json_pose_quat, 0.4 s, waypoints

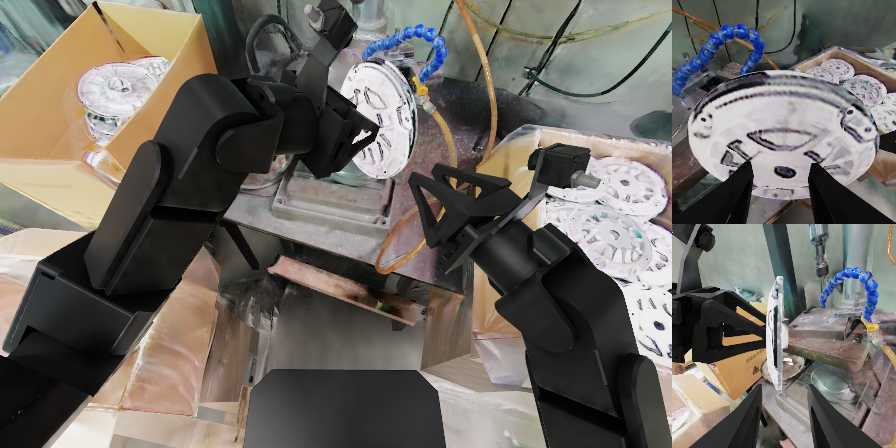R 429 -77 409, 84 54 -4, 52 -83 -21, 35. L 503 -4 421, 52 -73 -44, -81 -58 0, 40. Base. Camera 218 25 668, 51 0 -86, 1 -100 0
{"right": {"position": [0.429, -0.077, 0.409], "rotation": [0.266, -0.709, -0.127, -0.641], "gripper": 0.035}, "left": {"position": [0.503, -0.004, 0.421], "rotation": [0.244, 0.755, -0.387, 0.471], "gripper": 0.040}, "base": [0.000, 0.000, 0.000]}

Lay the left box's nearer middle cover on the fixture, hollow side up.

{"right": {"position": [0.441, -0.063, 0.421], "rotation": [0.268, -0.701, -0.116, -0.650]}, "left": {"gripper": 0.000}}
